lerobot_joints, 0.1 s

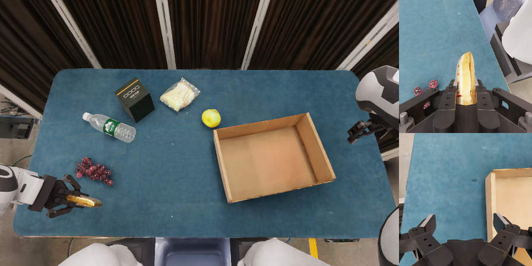R joints -37 0 2 -130 -10 122 96, 371 -552 211, -21 -4 -98, -17 99 0, 85. L joints 38 -10 4 -163 -21 120 118, 210 345 115, -15 -57 -81, -96 27 0, 17. Camera 141 -27 885, 36 -1 -93, -2 -100 1
{"right_j1.pos": -36.9, "right_j2.pos": 0.4, "right_j3.pos": 1.9, "right_j4.pos": -130.3, "right_j5.pos": -10.5, "right_j6.pos": 121.8, "right_j7.pos": 95.8, "right_grip.pos": 100, "left_j1.pos": 37.6, "left_j2.pos": -10.1, "left_j3.pos": 4.1, "left_j4.pos": -163.0, "left_j5.pos": -21.3, "left_j6.pos": 120.1, "left_j7.pos": 117.7, "left_grip.pos": 20}

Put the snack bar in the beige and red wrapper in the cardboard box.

{"right_j1.pos": -36.9, "right_j2.pos": 0.4, "right_j3.pos": 1.9, "right_j4.pos": -130.3, "right_j5.pos": -10.5, "right_j6.pos": 121.8, "right_j7.pos": 95.8, "right_grip.pos": 100, "left_j1.pos": 37.5, "left_j2.pos": -10.5, "left_j3.pos": 4.0, "left_j4.pos": -163.0, "left_j5.pos": -21.2, "left_j6.pos": 119.7, "left_j7.pos": 117.5, "left_grip.pos": 0}
